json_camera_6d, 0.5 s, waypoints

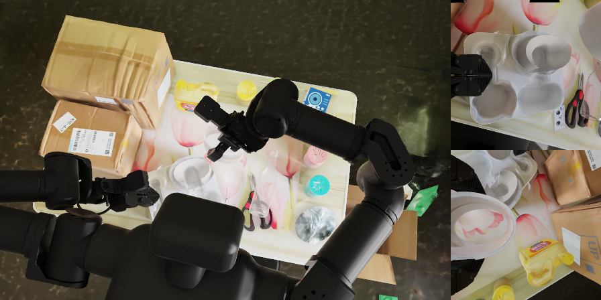R -11 -30 1214, -26 9 96, 56 -80 23, 90. L -217 142 1297, 43 13 89, 23 94 -25, 0. Camera 1352, 1 -27 -96
{"right": {"position": [-0.011, -0.030, 1.214], "rotation": [-0.790, -0.594, -0.156, 0.556, -0.799, 0.229], "gripper": 0.090}, "left": {"position": [-0.217, 0.142, 1.297], "rotation": [0.871, -0.316, -0.376, 0.234, 0.940, -0.247], "gripper": 0.000}}

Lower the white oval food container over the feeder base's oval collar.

{"right": {"position": [-0.077, 0.019, 1.203], "rotation": [-0.951, -0.081, -0.299, -0.003, -0.962, 0.273], "gripper": 0.069}, "left": {"position": [-0.222, 0.144, 1.300], "rotation": [0.876, -0.319, -0.362, 0.238, 0.938, -0.251], "gripper": 0.000}}
